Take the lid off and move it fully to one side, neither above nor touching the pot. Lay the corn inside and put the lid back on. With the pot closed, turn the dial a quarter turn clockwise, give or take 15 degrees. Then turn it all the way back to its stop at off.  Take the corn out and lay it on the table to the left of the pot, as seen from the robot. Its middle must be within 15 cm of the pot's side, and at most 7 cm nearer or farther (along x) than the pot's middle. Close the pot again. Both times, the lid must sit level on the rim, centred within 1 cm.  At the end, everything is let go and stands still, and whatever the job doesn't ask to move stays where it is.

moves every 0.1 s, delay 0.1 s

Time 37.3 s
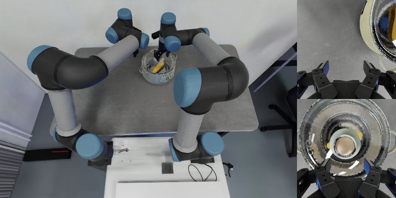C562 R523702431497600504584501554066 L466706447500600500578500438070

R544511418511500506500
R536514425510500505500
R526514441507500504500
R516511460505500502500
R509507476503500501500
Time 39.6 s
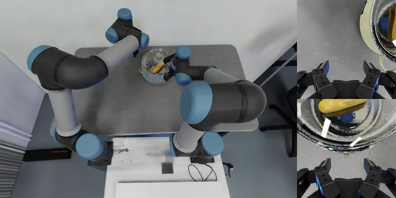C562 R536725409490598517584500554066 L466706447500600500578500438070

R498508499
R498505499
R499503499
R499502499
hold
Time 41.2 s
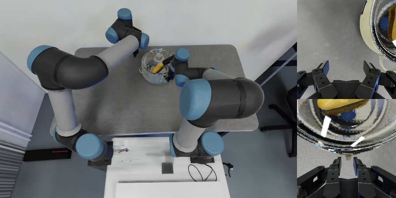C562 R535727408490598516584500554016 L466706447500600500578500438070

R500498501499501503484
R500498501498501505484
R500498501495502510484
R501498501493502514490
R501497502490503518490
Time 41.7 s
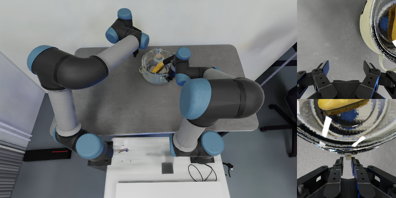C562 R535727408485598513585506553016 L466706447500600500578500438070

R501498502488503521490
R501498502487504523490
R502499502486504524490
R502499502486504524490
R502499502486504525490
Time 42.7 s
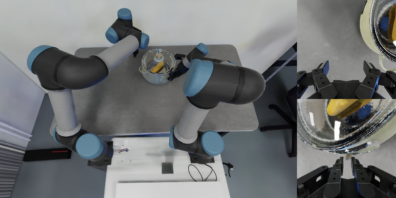C562 R535726408444582489574556539016 L466706447500600500578500438070

R501500501485504525490
R501500501486505525490
R502500501486505525490
R502500502486505525490
R502500502485505526490
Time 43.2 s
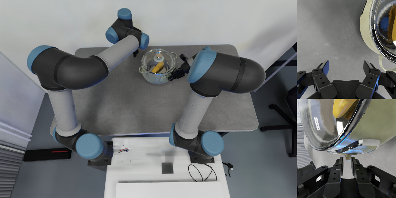C562 R535726408425563479558578525016 L466706447500600500578500438070

R502500502485504526490
R502500502485504526490
R502501502485504525490
R502501502485505525490
R502501502486505524490
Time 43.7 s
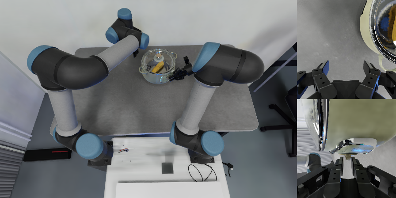C562 R535726408411537474536593510016 L466706447500600500578500438070

R502501502487504523490
R502501502489504519490
R502501502490503516490
R501501501493503511490
R501501501496502507490
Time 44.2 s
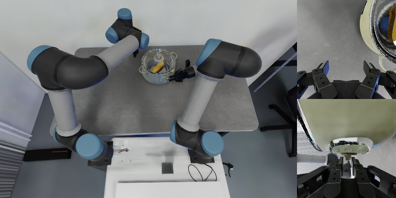C562 R535726408405514473516599496016 L466706447500600500578500438070

R501502501498501504490
R501502501
R501502501
R501502501
R501501501
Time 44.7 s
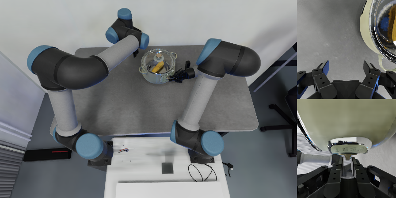C562 R535726408404509474511599493016 L466706447500600500578500438070

hold
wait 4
R500500500501500497490
R500500500503500495490
R500500500506499490490
R500499499508498486490
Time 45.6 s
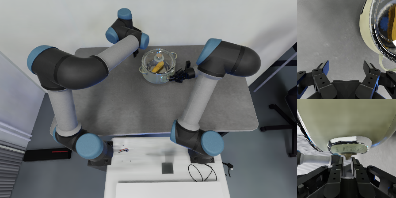C562 R535726409404510474512599493016 L466706447500600500578500438070

R499499499511497481490
R499498499513497478490
R498498499514496476490
R498498499515496475490
R498498499516496474490
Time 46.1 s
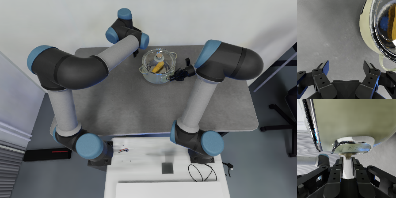C562 R536727409408531475531595505016 L466706447500600500578500438070

R498498498516496474490
R498498498516496473490
R498498498516496473490
R498498499516496473490
R499499499516496473490
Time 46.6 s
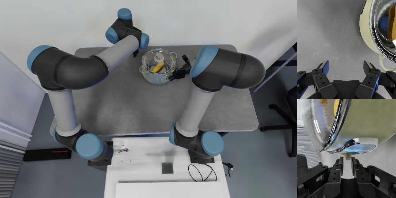C562 R536727409421558479554581522016 L466706447500600500578500438070

R499499499516496474490
R499499499516496474490
R499498499516496474490
R499498499516496474490
R499498499516496473490
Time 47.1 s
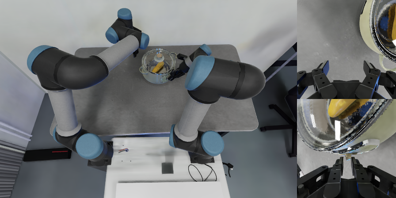C562 R536727409440579487572560536016 L466706447500600500578500438070

R499499499516496473490
R499499499516496473490
R499499499516496473490
R499499499516496474490
R499499499516496474490
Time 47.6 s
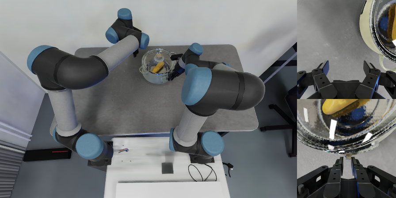C562 R536727409467594502583528548016 L466706447500600500578500438070

R499499499515496475490
R499499499515497476490
R499499499512497480490
R499499498511498483490
R499499498507498488490
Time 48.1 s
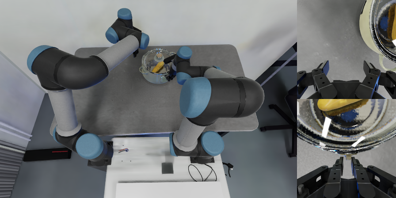C562 R536727409489598515585501553016 L466706447500600500578500438070

R499499498505499492490
R499499498503499496490
hold
hold
hold
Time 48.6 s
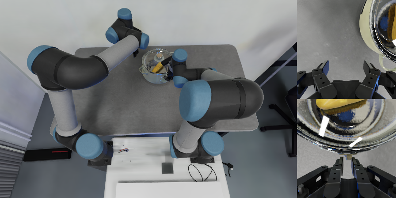C562 R536727409495598519584494554016 L466706447500600500578500438070

hold
hold
hold
R500499501500500500540
R500499501500500500540
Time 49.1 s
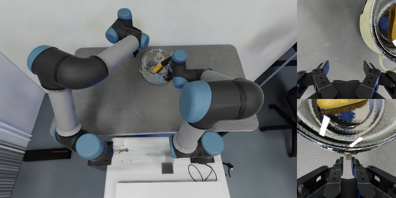C562 R535727408495598520584493554016 L466706447500600500578500438070

R500499501500500500540
R500499501500500500540
R501497501500500500540
R501496500500500500534
R501490499499500501520
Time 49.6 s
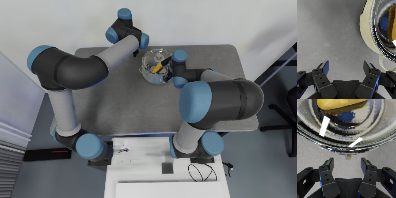C562 R535726408495598520584493554055 L466706447500600500578500438070

R502486497499500501518
R503482497499501502509
R504479496
R504478496498501502500
R504477496
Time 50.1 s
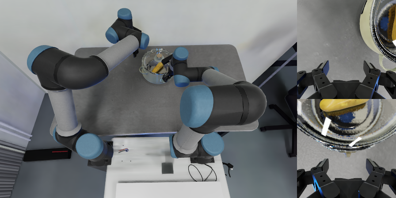C562 R536721407494598519584494554074 L466706447500600500578500438070

R504476496
R504477496498501502500
R504477496
R504477496499501503500
R504477495
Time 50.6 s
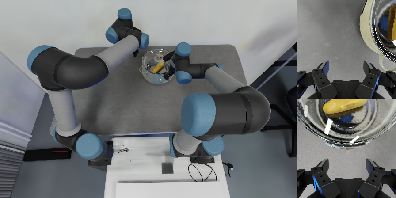C562 R537714406493598518584497554074 L466706447500600500578500438070

R504477495499500503500
R504476495
R504477496498500502500
R504483497
R503488498
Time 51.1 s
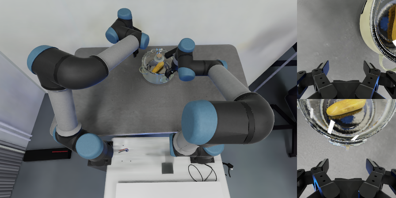C562 R537707405490598517584499554074 L466706447500600500578500438070

R502494499
R502497500
hold
hold
hold
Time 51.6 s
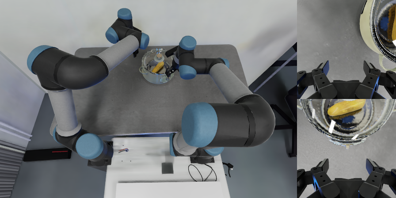C562 R538705404490598516584500554074 L466706447500600500578500438070

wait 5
R498500504
R494496516498500499500
R487492534496500498500
R477490552493500497500
R467490568491500496500
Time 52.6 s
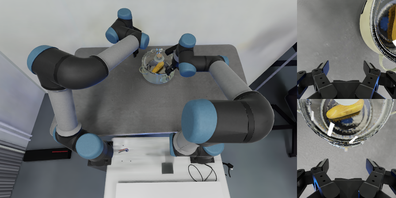C562 R537704408491598515584500554074 L466706447500600500578500438070

R458492578489500495500
R451497581489500494500
R448502576490500493500
R451506566491500493500
R459508549493500495500
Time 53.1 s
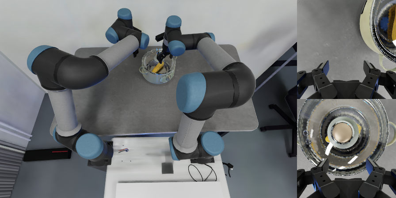C562 R523702432497600504585501553074 L466706447500600500578500438070

R471507532495500496500
R482506518497500498500
R490504508
R494503503
R496503501
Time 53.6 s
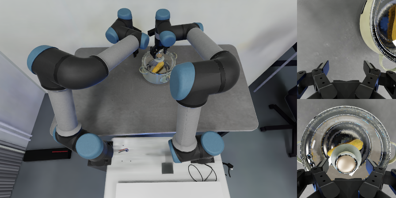C562 R517703440500600500585500553074 L466706447500600500578500438070

R497502500
R498502499
R499501499
hold
hold
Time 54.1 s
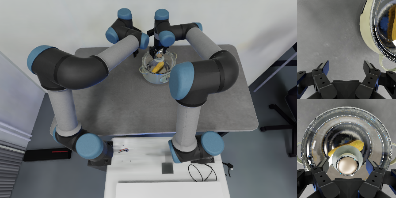C562 R516703440500600500585500553074 L466706447500600500578500438070

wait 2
R500500500500500500460
R500500500500500500460
R500500500500500500460
hold
R500500500500500500460
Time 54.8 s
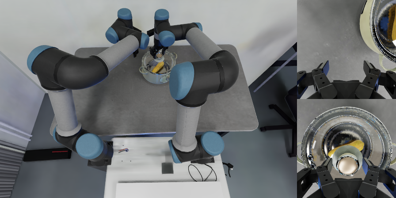C562 R516703440500600500585500553046 L466706447500600500578500438070

R500500500500500500460
R500494500500500500460
R500488500500500500460
R500482500500500500460
R500477501
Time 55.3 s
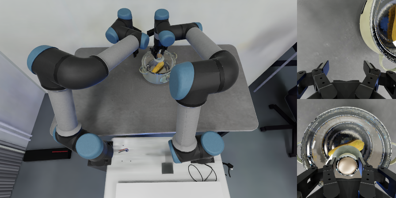C562 R516703440500600499585500553043 L466706447500600500578500438070

R500479501
R500483501
R500487501
R500490501
R500492502
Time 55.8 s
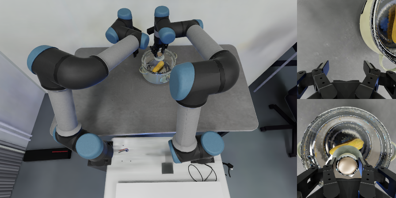C562 R516700440500600499585501553043 L466706447500600500578500438070

R500492502
R500493502
R500495501
R500497501
hold
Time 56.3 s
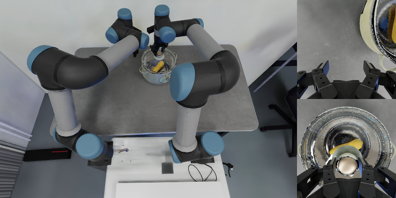C562 R516698440500600500585500553043 L466706447500600500578500438070

hold
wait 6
R511501502
R540501508
R582500515
R627499517
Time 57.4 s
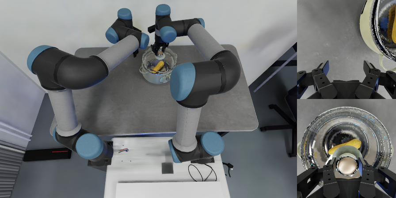C562 R521697441500600500585500553043 L466706447500600500578500438070

R612499514
R637498508
R603499503
R624498495
R634498487
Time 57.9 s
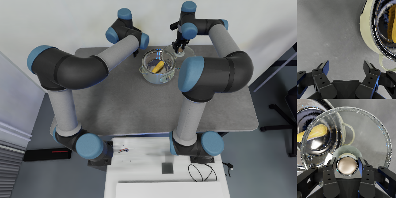C562 R554697446500600500585500553043 L466706447500600500578500438070

R609499487
R606499482
R583499483
R559499486
R537499490
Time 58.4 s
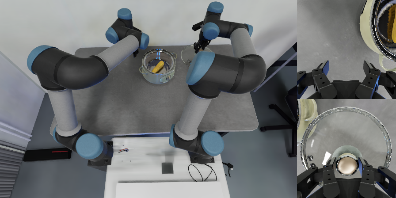C562 R588697443500600500585500553043 L466706447500600500578500438070

R520499494
R510499497
R505499498
R502500499
hold
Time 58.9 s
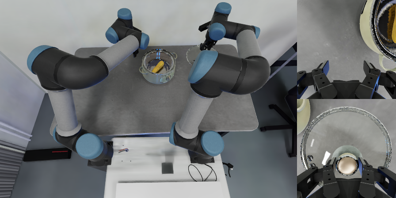C562 R594697442500600500585500553043 L466706447500600500578500438070

hold
hold
L531501499
L599504491
L665507475
L651507475
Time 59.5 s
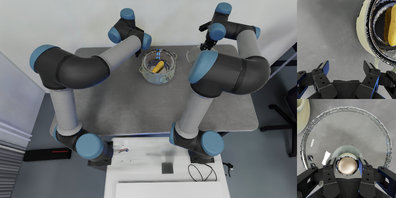C562 R594697442500600500585500553043 L479706447500600500578500438070

L617506477
L601506474
L566505481
L545504486
L527503492
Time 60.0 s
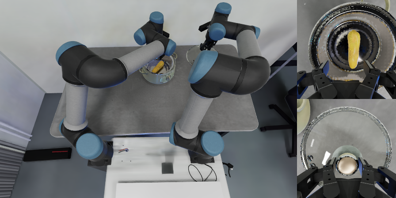C562 R593697442500600500585500553043 L512708441500600500578500438070

L514502496
L507502498
L503501499
L502501499
hold
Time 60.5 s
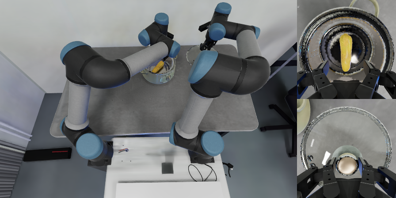C562 R593697442500600500585500553043 L516708440500600500578500438070

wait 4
L499515502
L500548503
L498580502
L497588501
L496572500
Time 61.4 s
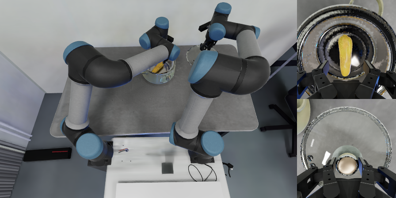C562 R593697442500600500585500553043 L516720440500600500578500438070

L496548499
L496528499
L497514499
L497508500
L497504500
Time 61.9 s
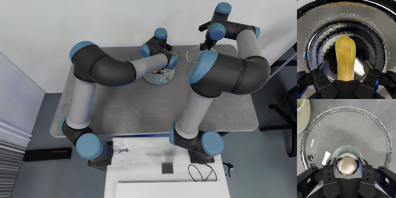C562 R593697442500600500585500553043 L516732440500600500578500438070

L498501500
hold
L500498500
L500498500
L501497500
L501497500
L501497500
L501497501
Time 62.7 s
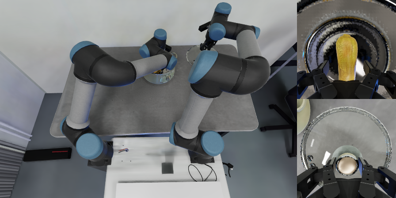C562 R593697442500600500585500553043 L515733440500600500578500438070

L501497501
L501498501
L501498501
hold
hold
hold
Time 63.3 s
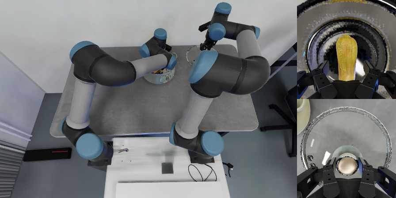C562 R593697442500600500585500553043 L515732440500600500578500438070

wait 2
L500501500500500500460
L500501500500500500460
L500500500500500500460
hold
L500500499500500500460
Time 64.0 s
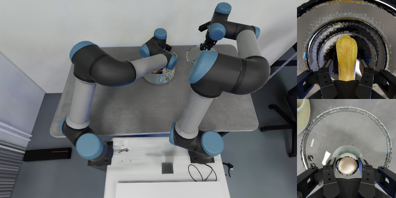C562 R593697442500600500585500553043 L515732440500600500578500438046

L500500499500500500461
L500500499500500500468
L500499499500500500469
L500494499500500500469
L500488499
L500483499
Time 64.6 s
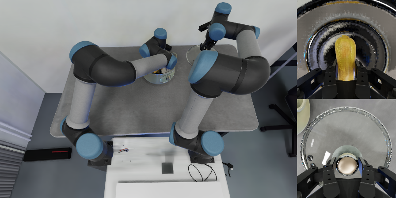C562 R593697442500600500585500553043 L515731440500600500578500438031

L500478500
L501476500
L501475500
L501474500
L501474500
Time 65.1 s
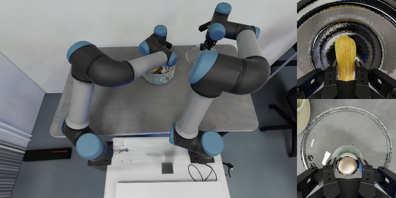C562 R593697442500600500585500553043 L515725440500600500578500438031

L501474500
L501474500
L501474500
L501474500
L499475500
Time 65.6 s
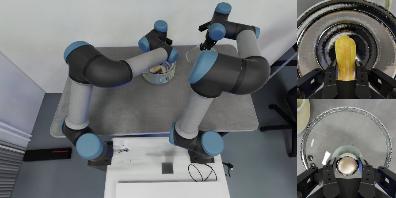C562 R593697442500600500585500553043 L515718440500600500578500438031

L498475500
L495476500
L493476501
L489478501
L486479501
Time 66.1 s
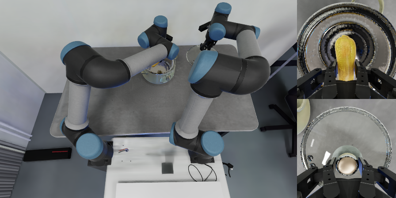C562 R593697442500600500585500553043 L514711440500600500578500438031

L482483501
L480485501
L478489501
L476493500
R494500500 L475496500
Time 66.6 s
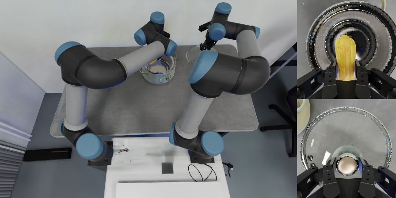C562 R593697442500600500585500553043 L509706440500600500578500438031

R488500500 L474498500
R483500500 L474499500
R478500500 L474500500
R475499499 L474500500
R474499499 L474500500
